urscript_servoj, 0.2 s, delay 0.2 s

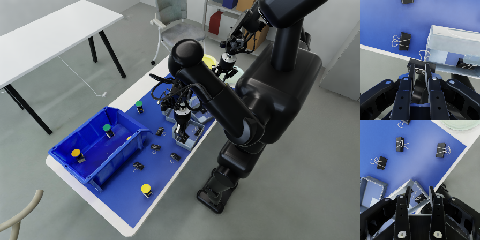R joints 125 -34 -47 123 43 -27 -31, 273 -208 191, 14 -5 -99, -82 -57 -9, 38. L joints -122 9 58 -107 -30 -9 31, 252 181 143, -7 10 -99, 25 -96 -12, 20. Camera -49 608 957, 35 -48 -80, -81 -59 0
servoj([2.1872, -0.5934, -0.8153, 2.1406, 0.7564, -0.4794, -0.5449]) # right
rq_move(144) # right
servoj([-2.1303, 0.1528, 1.0149, -1.8732, -0.5169, -0.1643, 0.5411]) # left
rq_move(198) # left

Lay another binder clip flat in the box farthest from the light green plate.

servoj([2.0027, -0.6016, -0.9062, 1.7231, 0.9180, -0.4368, -0.5134]) # right
rq_move(143) # right
servoj([-1.9786, -0.0801, 0.8963, -1.6748, -0.6912, -0.0489, 0.5819]) # left
rq_move(233) # left
